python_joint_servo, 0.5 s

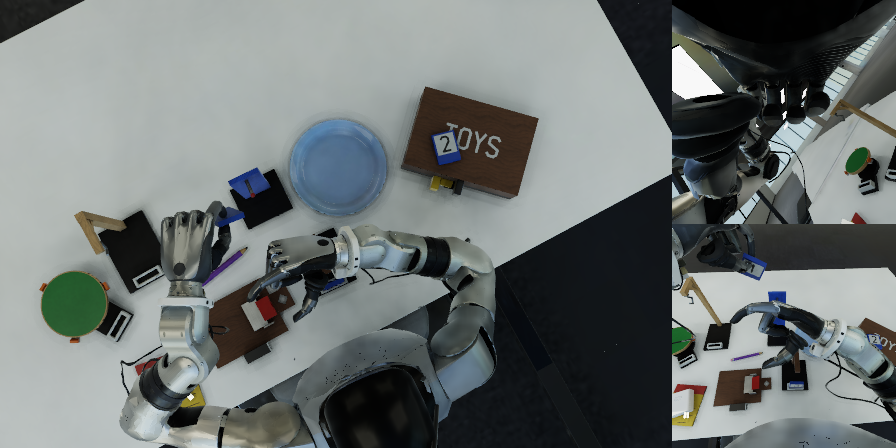R joints -28 -29 35 -29 16 0 19, 176 72 280, -61 78 -11, -67 -59 -46, 66, tips -12 -53 139, -14 -134 135, 5 -76 88, 19 -80 86, 30 -85 75. L joints -53 68 -16 -38 -8 51 -36, 311 86 329, 24 -58 -78, 90 -17 41, 7, tips 1 84 131, -2 105 131, 7 79 84, 22 81 85, 36 82 77. Camera 183 -22 1339, 6 -3 -100, -40 -92 0
right.servo_j([-0.490, -0.513, 0.611, -0.503, 0.285, 0.007, 0.331])
right.gripper.move(0.066)
right.move_thumb(-0.012, -0.053, 0.139)
right.move_index(-0.014, -0.134, 0.135)
right.move_middle(0.005, -0.076, 0.088)
right.move_ring(0.019, -0.080, 0.086)
right.move_little(0.030, -0.085, 0.075)
left.servo_j([-0.919, 1.182, -0.282, -0.666, -0.131, 0.887, -0.625])
left.gripper.move(0.007)
left.move_thumb(0.001, 0.084, 0.131)
left.move_index(-0.002, 0.105, 0.131)
left.move_middle(0.007, 0.079, 0.084)
left.move_ring(0.022, 0.081, 0.085)
left.move_little(0.036, 0.082, 0.077)

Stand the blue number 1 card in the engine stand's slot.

right.servo_j([-0.490, -0.512, 0.621, -0.513, 0.284, 0.015, 0.327])
right.gripper.move(0.070)
left.servo_j([-0.354, 1.188, 0.156, -0.737, -0.197, 0.835, -0.552])
left.gripper.move(0.000)
